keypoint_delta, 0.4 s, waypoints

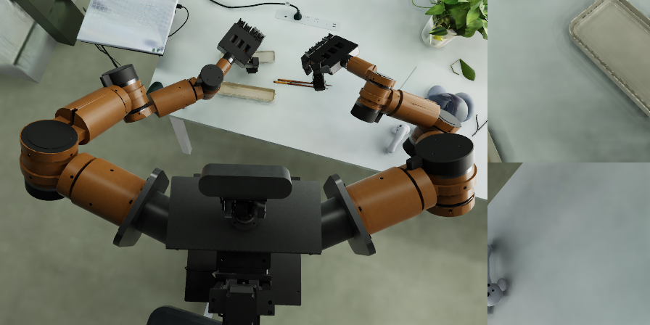R 281 1136 604, 14 91 -40, -9 -39 -92, 88, tips -94 -66 156, -132 -158 151, -106 -177 149, -38 -91 42, -19 -109 34. L 17 1223 766, -1 100 8, -4 -8 100, 84, tips -94 67 155, -126 153 153, -103 174 151, -37 90 42, -19 109 34. Camera 1248, -1 97 24, 100 1 0

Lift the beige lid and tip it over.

R500500500500498496501502504i500500500r500500500l500500501 L499509500501501496502500504t502501499i501499500m500500500r500500500l500500500
